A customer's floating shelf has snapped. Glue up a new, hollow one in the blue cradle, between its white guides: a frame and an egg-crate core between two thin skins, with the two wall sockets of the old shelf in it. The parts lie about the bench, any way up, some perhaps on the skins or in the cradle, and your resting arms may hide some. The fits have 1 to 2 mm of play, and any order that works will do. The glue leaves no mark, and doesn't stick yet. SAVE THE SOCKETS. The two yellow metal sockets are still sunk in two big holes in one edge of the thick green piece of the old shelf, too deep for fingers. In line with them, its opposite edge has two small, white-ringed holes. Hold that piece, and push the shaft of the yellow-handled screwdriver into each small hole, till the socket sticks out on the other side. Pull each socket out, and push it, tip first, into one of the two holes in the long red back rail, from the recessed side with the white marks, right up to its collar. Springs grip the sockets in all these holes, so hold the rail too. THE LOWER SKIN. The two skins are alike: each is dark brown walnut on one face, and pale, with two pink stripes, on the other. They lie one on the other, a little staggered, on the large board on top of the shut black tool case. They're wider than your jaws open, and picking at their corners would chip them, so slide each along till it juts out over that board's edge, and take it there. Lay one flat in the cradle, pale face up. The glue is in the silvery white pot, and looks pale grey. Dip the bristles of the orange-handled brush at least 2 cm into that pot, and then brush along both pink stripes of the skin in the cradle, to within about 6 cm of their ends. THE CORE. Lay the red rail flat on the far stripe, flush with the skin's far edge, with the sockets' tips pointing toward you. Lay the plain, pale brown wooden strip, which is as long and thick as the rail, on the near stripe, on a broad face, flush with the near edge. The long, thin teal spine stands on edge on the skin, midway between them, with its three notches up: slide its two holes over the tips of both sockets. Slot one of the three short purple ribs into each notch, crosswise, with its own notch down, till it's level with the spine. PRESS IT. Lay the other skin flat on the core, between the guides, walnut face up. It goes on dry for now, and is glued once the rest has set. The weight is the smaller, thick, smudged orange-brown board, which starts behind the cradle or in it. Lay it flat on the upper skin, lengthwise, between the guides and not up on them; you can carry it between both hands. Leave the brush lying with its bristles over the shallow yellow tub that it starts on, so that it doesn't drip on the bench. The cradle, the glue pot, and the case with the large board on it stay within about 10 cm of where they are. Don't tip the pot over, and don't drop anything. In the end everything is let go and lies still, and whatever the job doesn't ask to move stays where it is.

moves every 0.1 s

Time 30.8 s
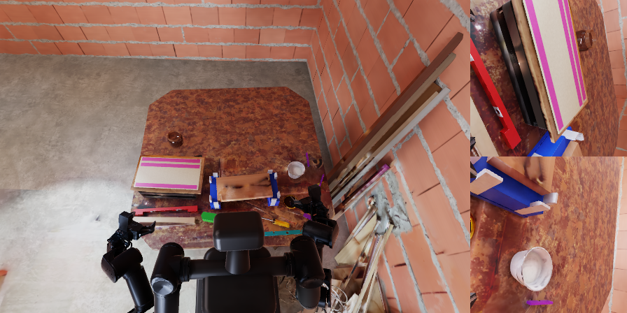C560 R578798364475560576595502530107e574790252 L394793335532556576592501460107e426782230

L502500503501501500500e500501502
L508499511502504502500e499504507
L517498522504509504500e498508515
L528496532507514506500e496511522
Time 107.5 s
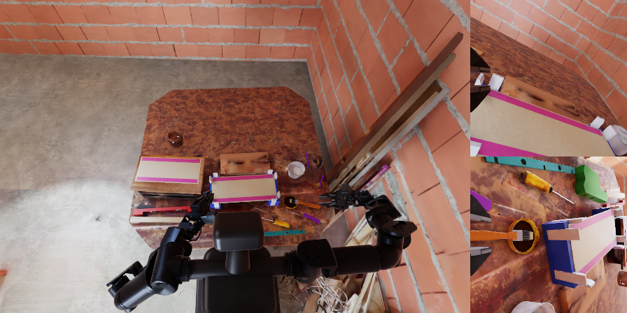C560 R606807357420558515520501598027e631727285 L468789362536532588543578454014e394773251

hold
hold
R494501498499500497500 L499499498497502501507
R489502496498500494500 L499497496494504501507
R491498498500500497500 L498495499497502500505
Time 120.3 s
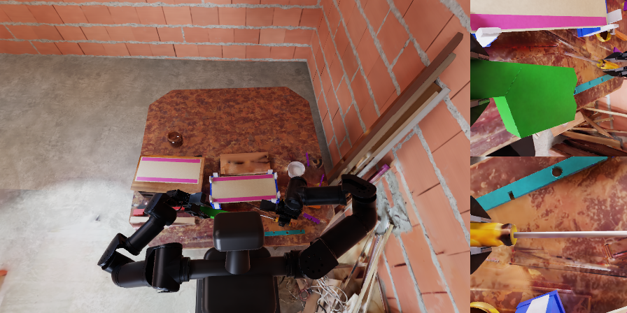C560 R557820334500600500531500595024e615719321 L467803341565575488483500401040e386767276

L500511498499499497490
L500513498499500496490
L500515497498500496490
L500515497499500496490
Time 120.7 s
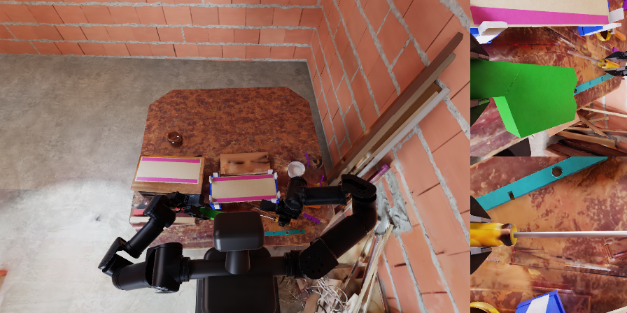C560 R557820334500600500531500595024e615719321 L466808340569571488483500401040e387769273

L500515497499500496490
L500512497
L501511498499500497490
L501513498499500497490
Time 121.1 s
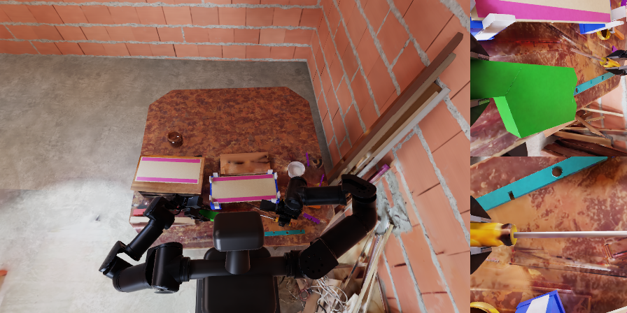C560 R557820334500600500531500595024e615719321 L466813340572569487483500401040e387770271

L501515497498499497490
L501514496499500496490
L501513496499500496490
L501509497
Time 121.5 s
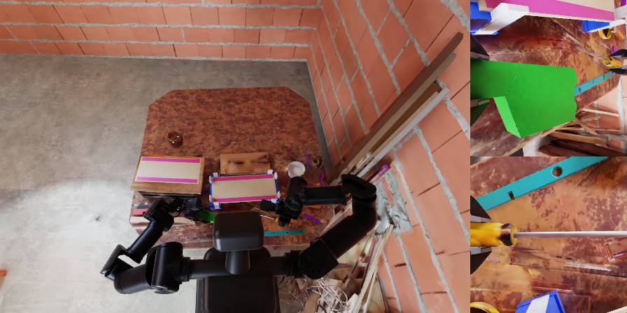C560 R557820334500600500531500595024e615719321 L466818339574566487483499401040e389771269

L502508498
L502509499
L502510499
L502508499
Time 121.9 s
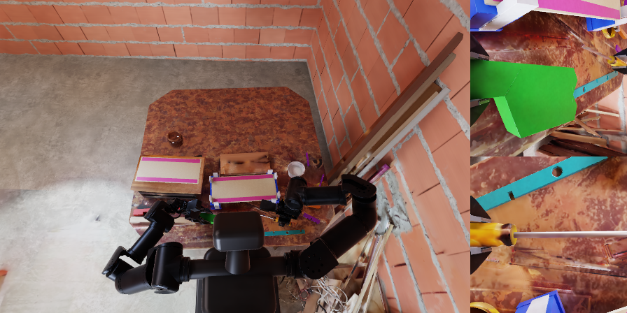C560 R557820334500600500531500595024e615719321 L466822339575565487484499401040e390772268

L502507500
L501505500
L502505500
L502505500
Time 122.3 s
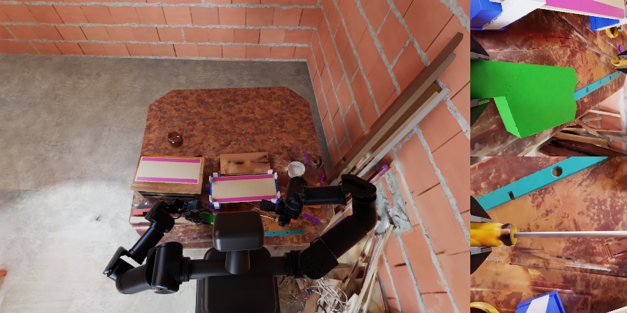C560 R557820334500600500531500595024e615719321 L466824339575565487484499401040e390773268

L502505499
L502504500
L502503499
L502501500
